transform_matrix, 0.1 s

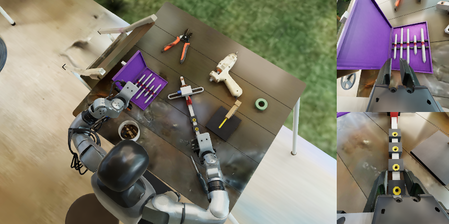R 319 -100 15, 43 56 -70, 78 -62 -2, 33. L 303 264 64, 71 22 -67, 3 -96 -28, 17. Camera 51 -151 1237, 23 19 -96, 61 -79 -1
right matrix: 0.450 0.781 0.433 0.319 0.540 -0.624 0.565 -0.100 0.711 -0.021 -0.702 0.015; gripper: 0.033
left matrix: 0.707 0.033 0.706 0.303 -0.176 -0.959 0.220 0.264 0.685 -0.280 -0.673 0.064; gripper: 0.017

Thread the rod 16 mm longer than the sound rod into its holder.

right matrix: 0.450 0.780 0.434 0.319 0.539 -0.625 0.564 -0.100 0.712 -0.020 -0.702 0.016; gripper: 0.032
left matrix: 0.753 0.004 0.658 0.309 -0.202 -0.950 0.237 0.267 0.626 -0.311 -0.715 0.049; gripper: 0.016
